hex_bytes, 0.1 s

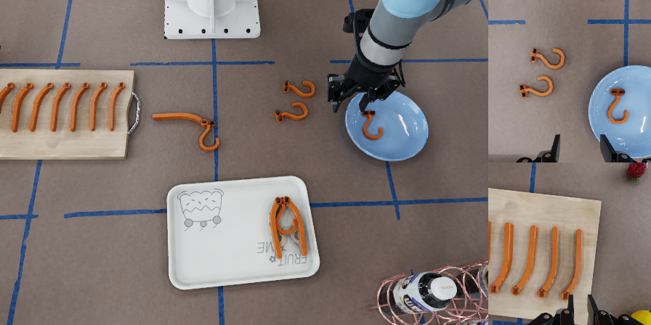R -531 730 531, 0 100 0, -99 0 -12, 23. L 263 685 454, 0 100 0, 100 0 6, 56. Camera 814, 5 91 42, 100 -6 0

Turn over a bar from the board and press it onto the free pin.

8CA80985A800800800BB18008008008008008005E2
